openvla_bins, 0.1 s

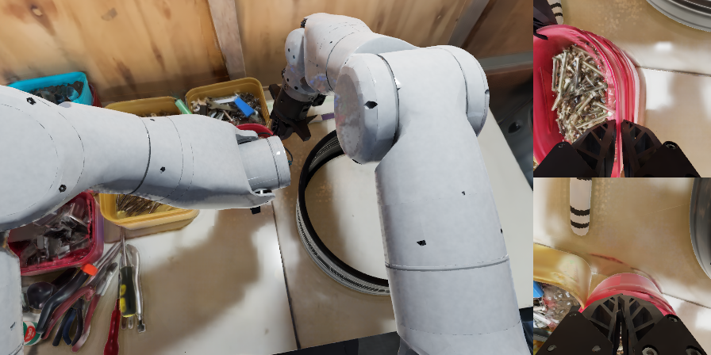R 20 -94 803, -26 51 82, 46 81 -36, 0. L -49 2 757, -10 6 99, 25 97 -3, 2. Camera 775, 0 -42 -91

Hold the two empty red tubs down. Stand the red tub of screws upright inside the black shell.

128 128 128 128 128 128 0 128 126 124 128 128 128 0
